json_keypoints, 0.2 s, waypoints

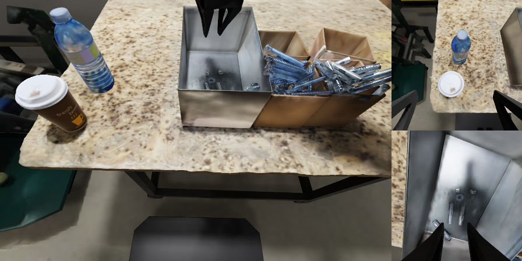R 613 -11 144, 7 5 -100, 30 -95 -2, 31. L 421 302 273, 65 0 -76, 1 -100 0, 99. Base. Camera 219 24 358, 52 -1 -85, 2 -100 2
{"right": {"points": [604.6, -16.2, 264.0, 605.2, 13.4, 144.9, 620.7, -34.8, 143.8]}, "left": {"points": [342.6, 301.3, 363.6, 421.3, 242.2, 272.7, 420.6, 361.6, 272.8]}, "base": [0.0, 0.0, 0.000]}

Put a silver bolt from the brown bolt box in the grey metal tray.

{"right": {"points": [599.0, -31.4, 292.3, 598.9, -3.2, 173.4, 618.9, -44.5, 172.5]}, "left": {"points": [342.6, 301.4, 363.4, 421.3, 242.1, 272.5, 420.6, 361.5, 272.5]}, "base": [0.0, 0.0, -0.001]}
